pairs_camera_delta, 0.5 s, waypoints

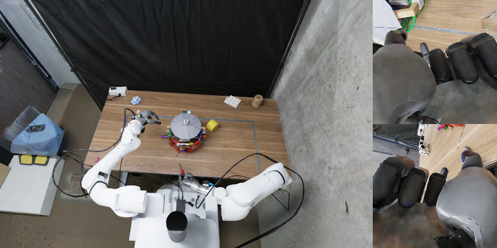R -4 325 1302, -16 -69 71, 98 -2 20, 35, tips -74 -141 230, -71 -186 231, -31 -138 134, -12 -143 127, 7 -146 125. L -182 -18 1310, 55 43 71, -42 -59 68, 31, tips -53 150 220, -52 191 221, -18 147 127, 0 153 117, 17 159 112. Camera 1378, 1 -51 -86

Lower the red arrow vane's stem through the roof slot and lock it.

R: position x=-2 y=+36 z=+24 rotation rx=+10.2 ry=-2.5 rz=-10.1 grip=-1 little little_x=+0 little_y=+0 little_z=+0 | L: position x=+0 y=+0 z=+0 grip=+3 thumb thumb_x=+0 thumb_y=+0 thumb_z=+0 index index_x=+0 index_y=-1 index_z=+0 ring ring_x=+0 ring_y=+0 ring_z=+0
